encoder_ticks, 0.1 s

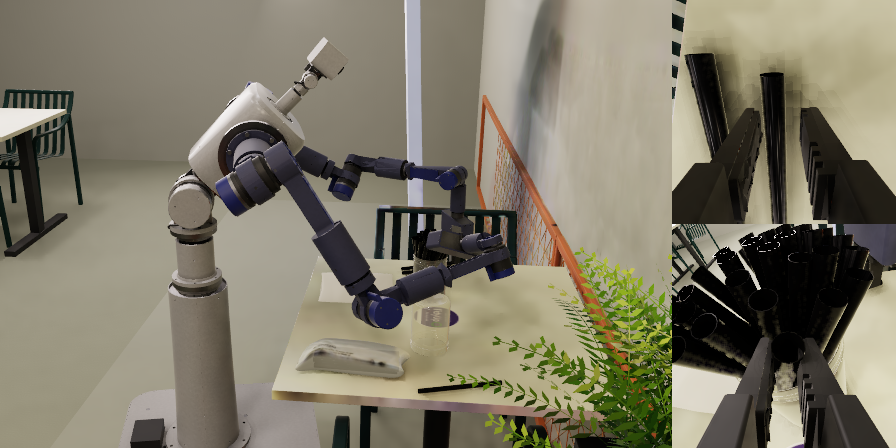R joints -13 79 70 -75 84 90 -56, 639 -52 174, -16 89 -42, 95 2 -31, 9. L joints -19 97 -34 -41 -45 90 -47, 754 195 28, 2 -1 -100, 14 -99 1, 17. Base. Camera 126 -1830 912, 11 93 -34, 99 -12 0
1902,2949,2849,1192,3004,3067,1406,9,1829,3152,1663,1583,1537,3070,1509,17,0,0,2048

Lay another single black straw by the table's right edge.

1912,2949,2850,1191,3005,3074,1417,8,1863,3110,1663,1451,1570,3084,1488,17,0,0,2048
